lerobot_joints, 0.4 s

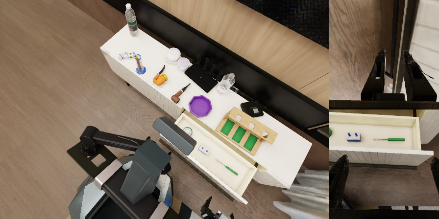R joints 1 5 -2 2 -2 0, 146 -331 344, 87 2 -50, 4 -100 2, 97. L joints -64 169 -64 -85 63 -109, 207 -21 1, 79 2 -62, 62 1 79, 23. Camera 120 -45 1140, 25 21 -94, 64 -77 0
{"right_j1.pos": 1.1, "right_j2.pos": 5.3, "right_j3.pos": -2.0, "right_j4.pos": 1.9, "right_j5.pos": -1.7, "right_j6.pos": -0.5, "right_grip.pos": 100, "left_j1.pos": -63.8, "left_j2.pos": 169.3, "left_j3.pos": -63.6, "left_j4.pos": -84.8, "left_j5.pos": 63.1, "left_j6.pos": -109.0, "left_grip.pos": 23}

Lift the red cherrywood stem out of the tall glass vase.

{"right_j1.pos": 1.1, "right_j2.pos": 5.3, "right_j3.pos": -2.0, "right_j4.pos": 1.9, "right_j5.pos": -1.7, "right_j6.pos": -0.5, "right_grip.pos": 100, "left_j1.pos": -65.5, "left_j2.pos": 145.4, "left_j3.pos": -51.9, "left_j4.pos": -44.4, "left_j5.pos": 55.2, "left_j6.pos": -128.3, "left_grip.pos": 24}
